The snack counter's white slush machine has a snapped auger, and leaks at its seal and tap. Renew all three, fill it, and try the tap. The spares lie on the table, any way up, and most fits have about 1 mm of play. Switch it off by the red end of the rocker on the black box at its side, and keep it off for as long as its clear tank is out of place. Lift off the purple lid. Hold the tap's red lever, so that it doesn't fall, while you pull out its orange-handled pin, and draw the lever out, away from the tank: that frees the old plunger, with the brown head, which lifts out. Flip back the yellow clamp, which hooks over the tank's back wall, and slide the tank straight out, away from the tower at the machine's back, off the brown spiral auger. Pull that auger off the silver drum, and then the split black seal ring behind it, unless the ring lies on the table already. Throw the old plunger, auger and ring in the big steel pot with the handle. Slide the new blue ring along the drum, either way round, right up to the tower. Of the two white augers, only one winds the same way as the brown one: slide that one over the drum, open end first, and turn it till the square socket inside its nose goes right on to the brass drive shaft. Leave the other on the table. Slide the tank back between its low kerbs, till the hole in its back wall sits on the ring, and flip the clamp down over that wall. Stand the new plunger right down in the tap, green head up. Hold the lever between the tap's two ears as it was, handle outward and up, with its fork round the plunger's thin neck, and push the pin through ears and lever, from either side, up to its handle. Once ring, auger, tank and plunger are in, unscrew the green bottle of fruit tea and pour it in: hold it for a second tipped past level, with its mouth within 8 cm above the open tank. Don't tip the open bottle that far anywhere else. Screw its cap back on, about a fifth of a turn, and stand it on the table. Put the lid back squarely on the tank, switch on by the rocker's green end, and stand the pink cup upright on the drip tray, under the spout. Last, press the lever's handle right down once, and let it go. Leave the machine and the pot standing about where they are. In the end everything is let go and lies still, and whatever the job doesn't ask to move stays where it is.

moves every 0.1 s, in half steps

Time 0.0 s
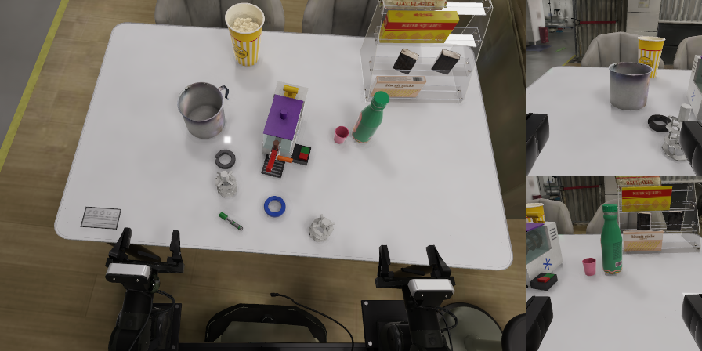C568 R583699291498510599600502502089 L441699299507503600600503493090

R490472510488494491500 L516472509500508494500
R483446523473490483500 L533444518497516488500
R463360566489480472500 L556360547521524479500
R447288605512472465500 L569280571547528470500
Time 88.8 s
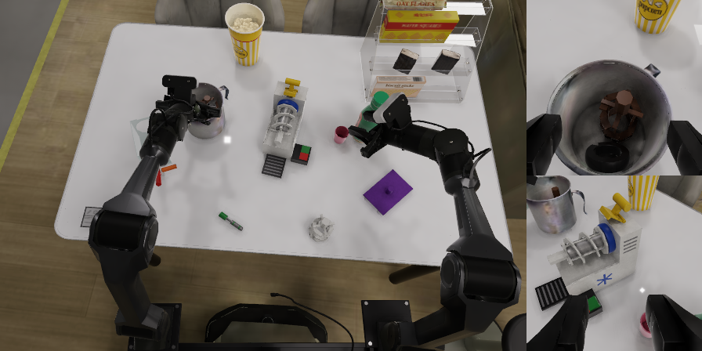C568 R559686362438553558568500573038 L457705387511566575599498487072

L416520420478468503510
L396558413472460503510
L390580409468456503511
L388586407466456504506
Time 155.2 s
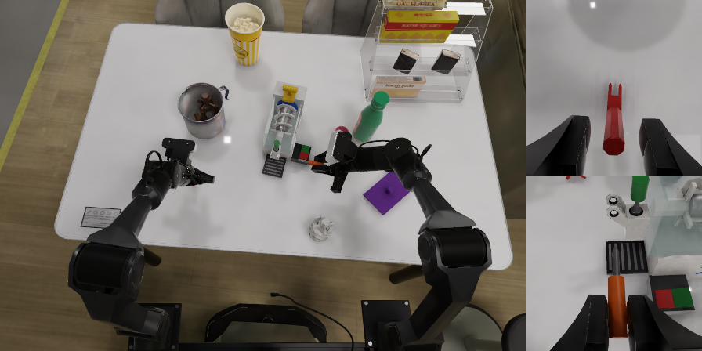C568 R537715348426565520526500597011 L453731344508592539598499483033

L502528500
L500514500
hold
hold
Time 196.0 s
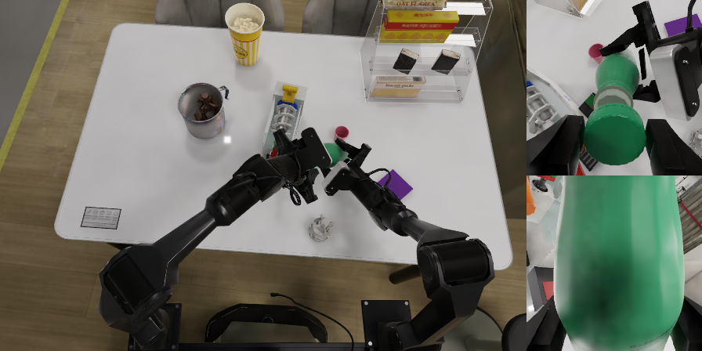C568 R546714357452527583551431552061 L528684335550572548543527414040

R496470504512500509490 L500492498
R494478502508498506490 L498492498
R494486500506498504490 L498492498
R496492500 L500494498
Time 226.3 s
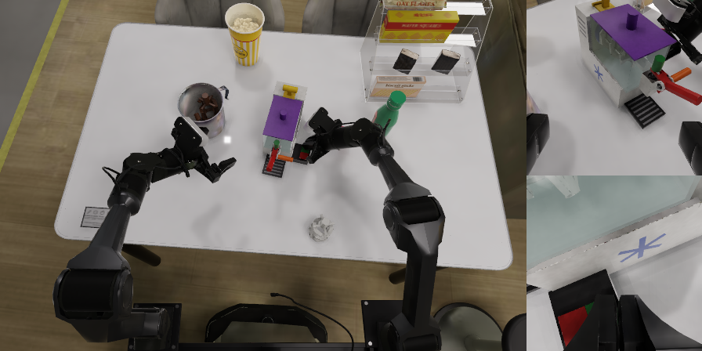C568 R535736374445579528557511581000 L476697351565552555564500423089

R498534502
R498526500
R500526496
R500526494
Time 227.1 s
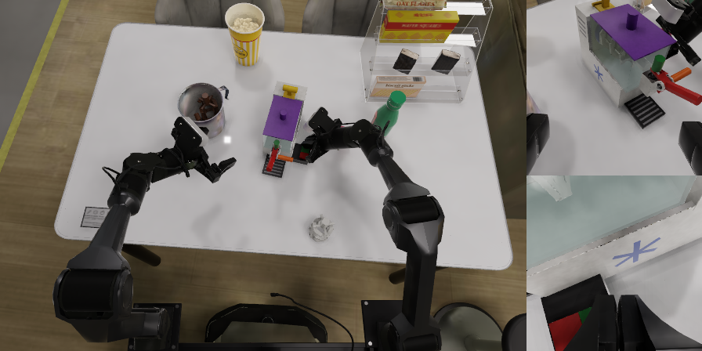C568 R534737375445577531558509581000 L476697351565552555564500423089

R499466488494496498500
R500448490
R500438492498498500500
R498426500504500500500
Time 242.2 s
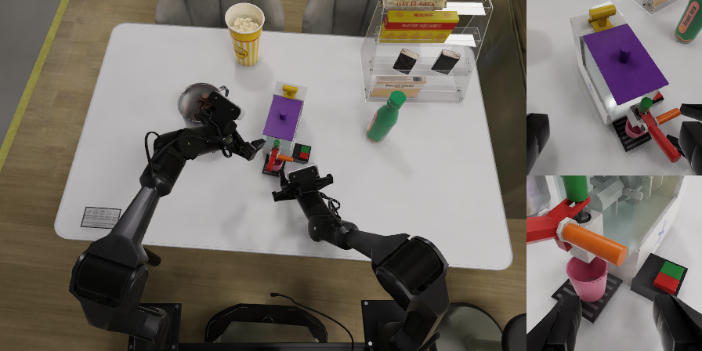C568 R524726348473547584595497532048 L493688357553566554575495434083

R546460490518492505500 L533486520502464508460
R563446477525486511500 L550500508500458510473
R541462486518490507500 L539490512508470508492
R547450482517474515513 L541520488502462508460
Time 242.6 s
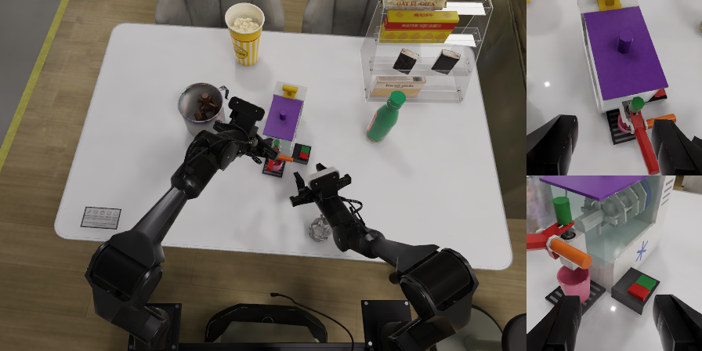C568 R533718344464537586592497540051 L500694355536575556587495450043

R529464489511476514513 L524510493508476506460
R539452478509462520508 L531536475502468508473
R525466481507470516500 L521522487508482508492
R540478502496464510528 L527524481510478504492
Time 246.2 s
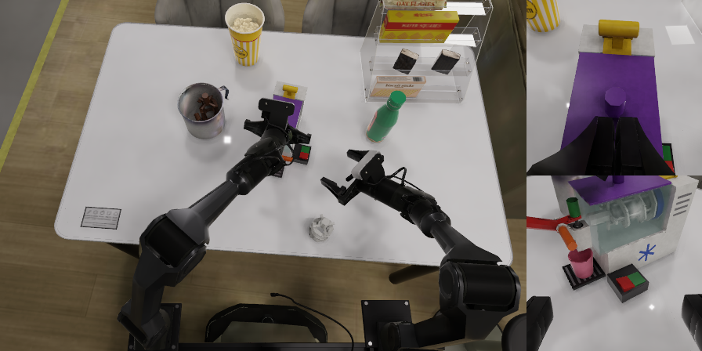C568 R549711345433542561568501574089 L515703371520561576597500475000

L500496502
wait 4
L500506506
L503512512498498500500
L505514518
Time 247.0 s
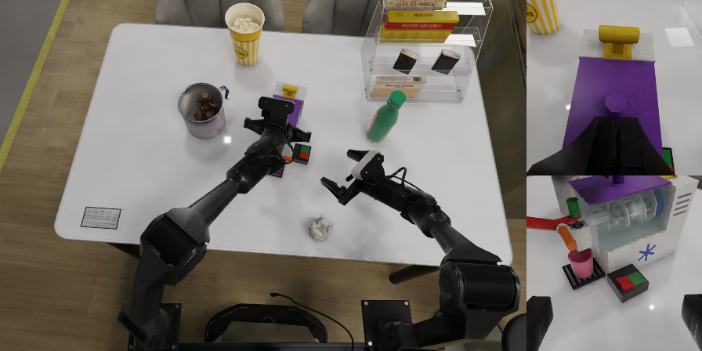C568 R549711345433542561568501574089 L515703373520560577597499475000

L505514520500498500500
L502512510
L500514504
L500512500
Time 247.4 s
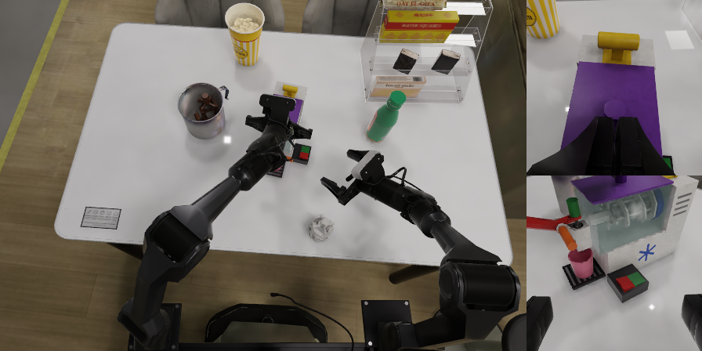C568 R549711345433542561568501574089 L515703375520560578597499475000

L500514500
L495512480494498504500
L488510461492498506500
L479510437486498509500
L472504417482498509500
L474498409480500507500
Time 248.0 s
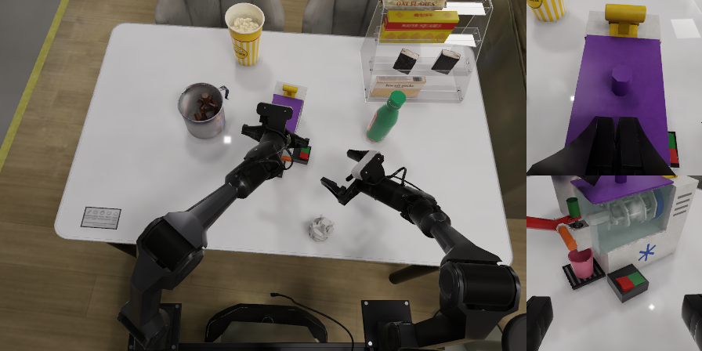C568 R549711345433542561568501574089 L512704367518565574597501476000

L476502407478500507500
L480510409478502507500
L482516411478502507500
L484516421480502505500
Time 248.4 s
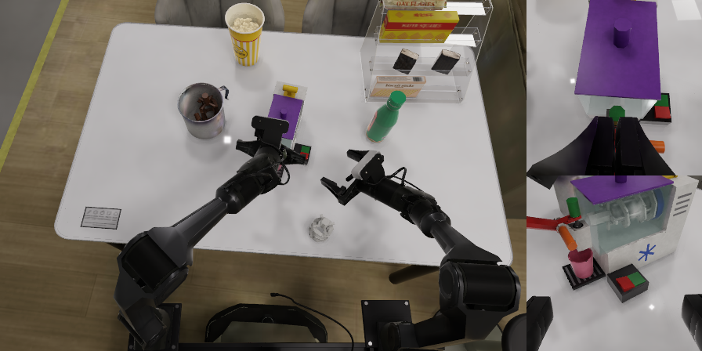C568 R549711345433542561568501574089 L510702354517571568597500476000

L487516431482502503500
L490516452486502503500
L493518470490502504500
L495520482492502506500
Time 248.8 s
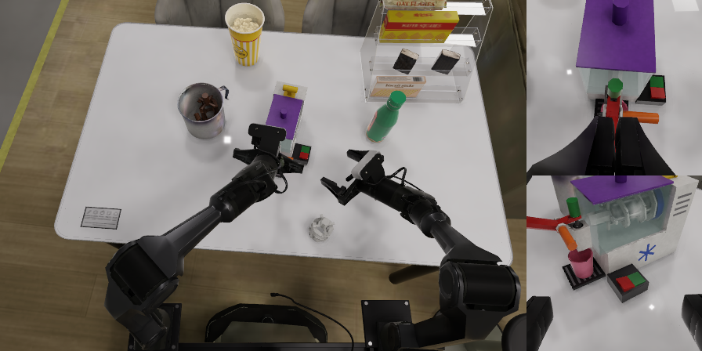C568 R549711345433542561568501574089 L509701348518574565597498475000

L495520486492502506500
L495520486492500506500
L497520486492500504500
L497518488494500504500
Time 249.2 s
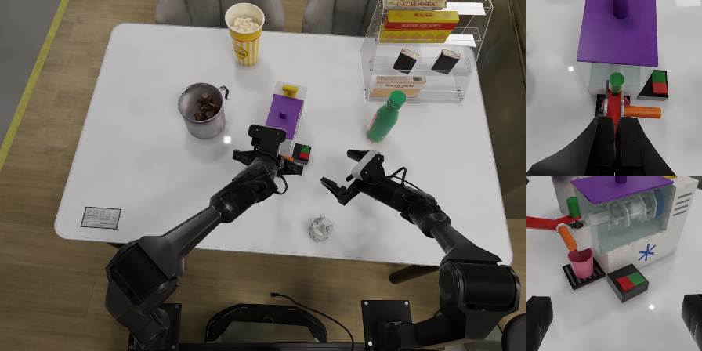C568 R549711345433542561568501574089 L508702347517575564597499475000

L500514492
L500508496
L500504500
hold
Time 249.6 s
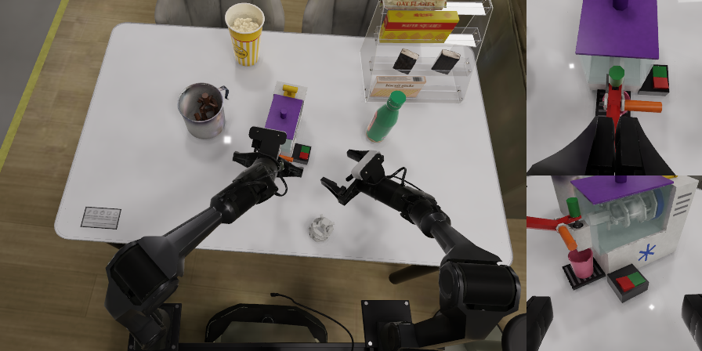C568 R549711345433542561568501574089 L508703346517576563597499475000

hold
L502516502500500498500
L504530504502502496500
L504542502
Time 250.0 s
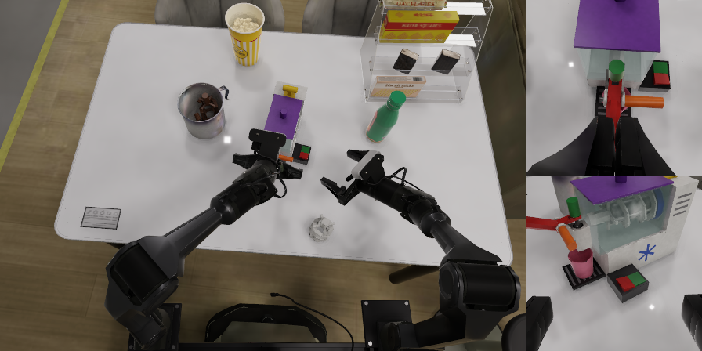C568 R549711345433542561568501574089 L508705346517577562597499474000

L506542502
L504528504502500498500
L502522502
L502520498
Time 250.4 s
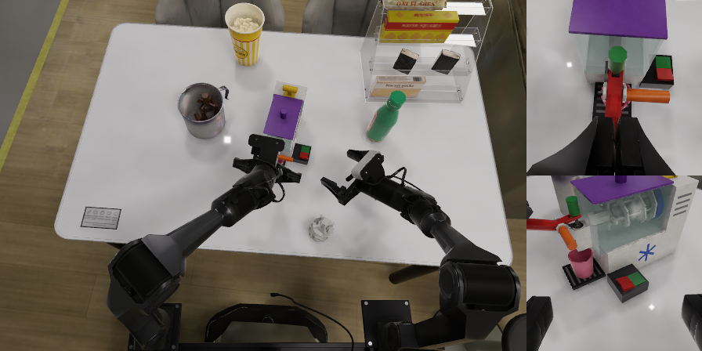C568 R549711345433542561568501574089 L508711345518576562597498474000

L502518498
L502518498
L502518498500500500500
L502516498
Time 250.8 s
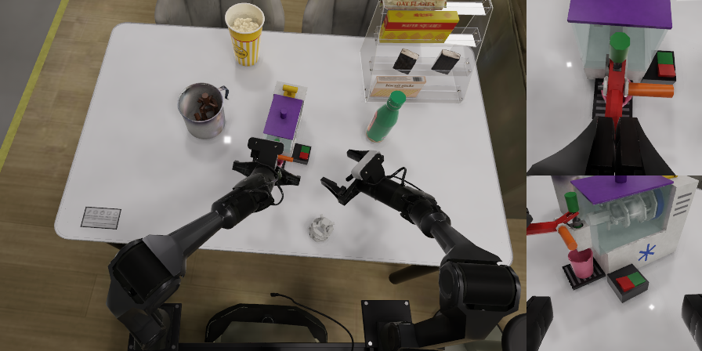C568 R549711345433542561568501574089 L508713345518576563597498474000

L500518498
L500522498500500502500
L500518500
L500514500
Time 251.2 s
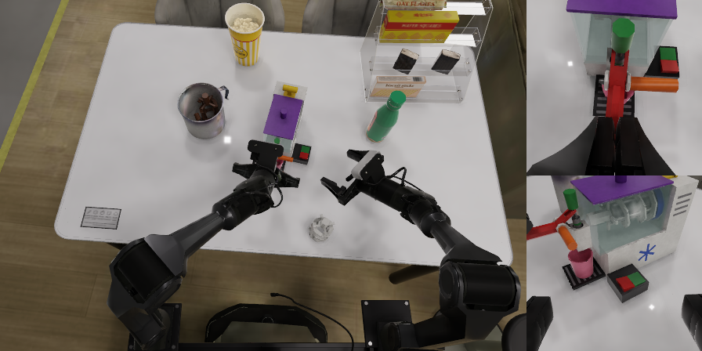C568 R549711345433542561568501574089 L507715344517576562597499474000

L502510502
L502508502
L500508502
L500508500
L500508500
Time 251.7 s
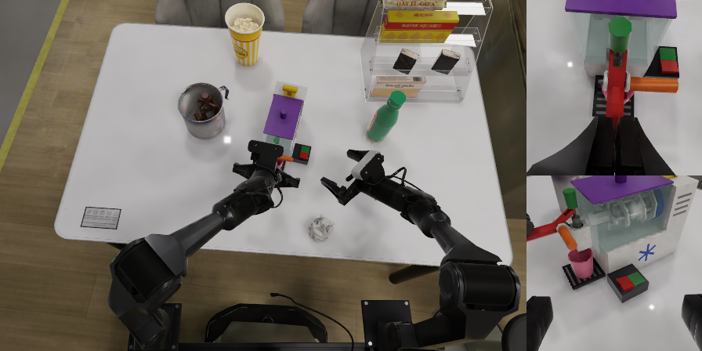C568 R549711345433542561568501574089 L507715344518576563597499474000

L500506500
L500506500
L500506500
L500504500
L500504500
L500504500
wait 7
L496492504498498502500
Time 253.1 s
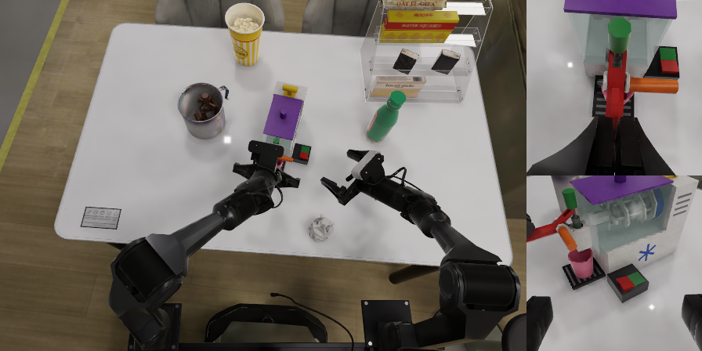C568 R549711345433542561568501574089 L508715344518576563597499474000

L492482508
L492472510
L494462510
L494442496
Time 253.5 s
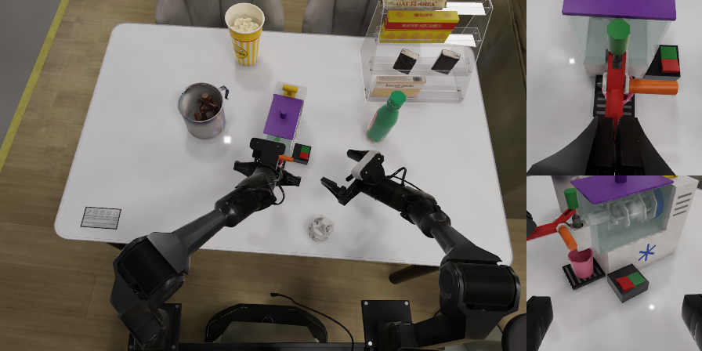C568 R549711345433542561568501574089 L508714345516578561597501474000

L493426484
L467444472490510500516
L442464463476522503516
L432492461466540498535
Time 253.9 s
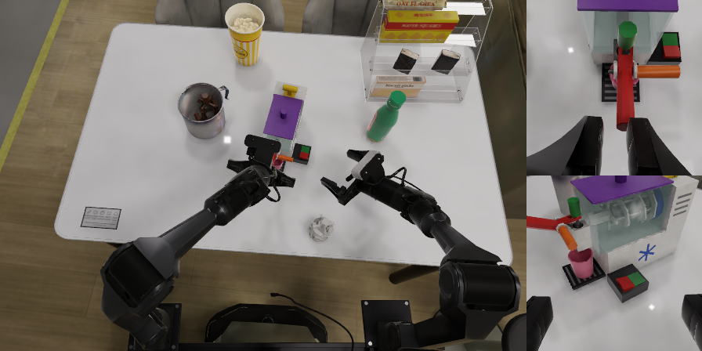C568 R549711345433542561568501574089 L504710341517582555595501470015

L426518459459552490525
L443506471475560471538
L463482482492562454527
L474444509521552443536
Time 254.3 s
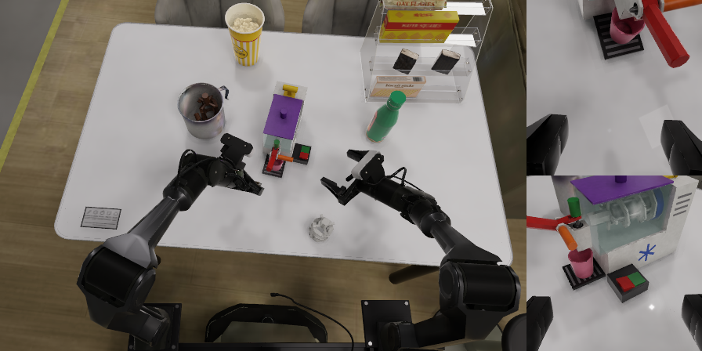C568 R549711345433542561568501574089 L491716336536589529582485445063

L477416529541542436524
L464404548558528447515
L453398560568518459500
L447408557567506475500
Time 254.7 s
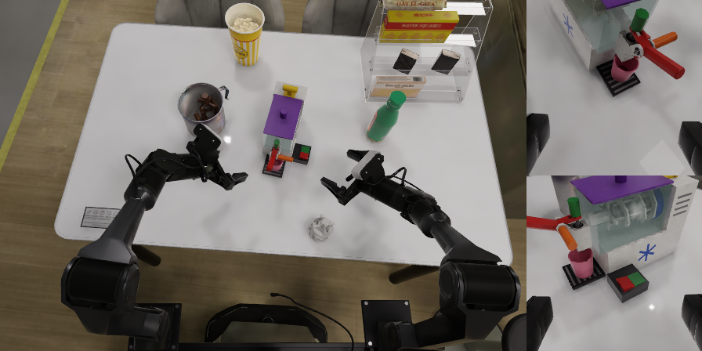C568 R549711345433542561568501574089 L481707345562567541564486425089

L444416553561500485500
L468434534541498488500
L491446516523498487500
L508456504511498483500
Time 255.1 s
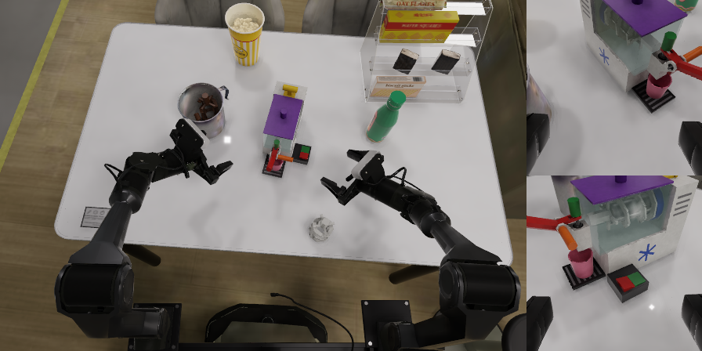C568 R549711345433542561568501574089 L474702351561558553564503423089

L516460497505498482500
L516460497505498482500
L516458499505498482500
L514464499503498484500
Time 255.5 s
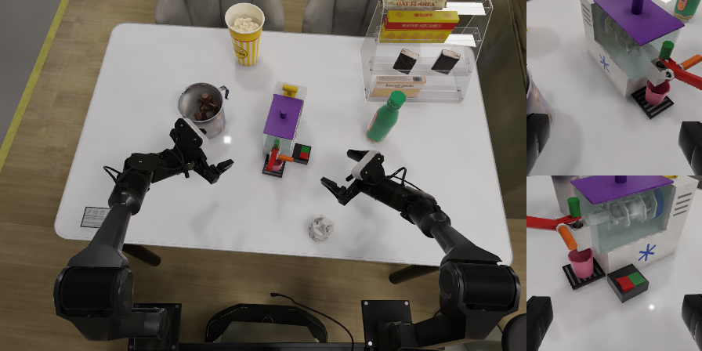C568 R549711345433542561568501574089 L474700351562556555565503424089

L512476497501500488500
L508486498500500492500
L506492500
L504496500
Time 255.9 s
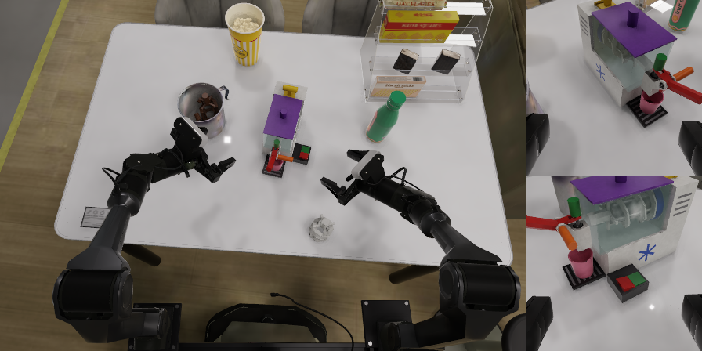C568 R549711345433542561568501574089 L476698351565553555565500424089

hold
hold
hold
hold
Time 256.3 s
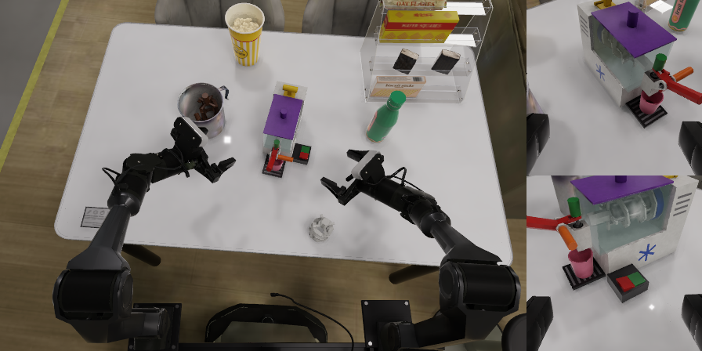C568 R549711345433542561568501574089 L476697351565553555565500424089

hold
hold
hold
hold
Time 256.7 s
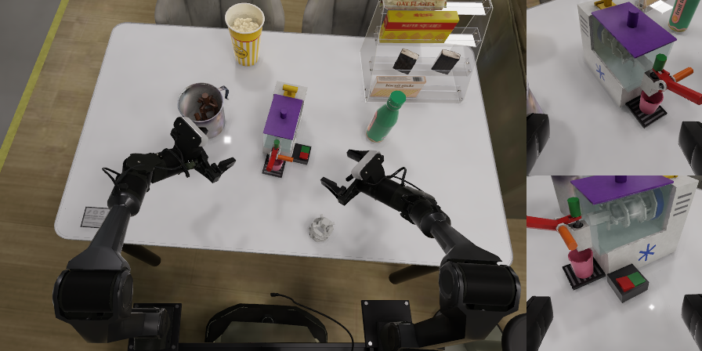C568 R549711345433542561568501574089 L476698351565553555565500424089

hold
hold
hold
hold
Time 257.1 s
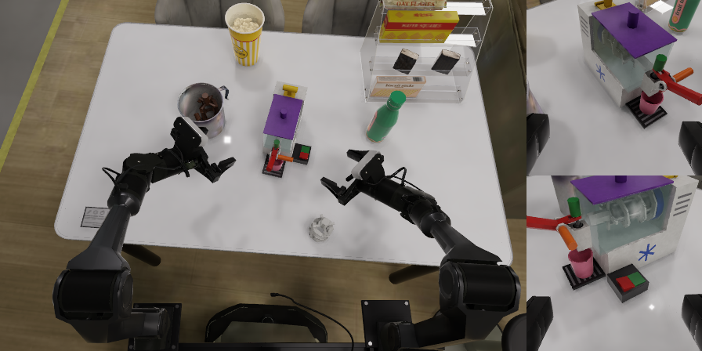C568 R549711345433542561568501574089 L476697351565552555565500424089

done
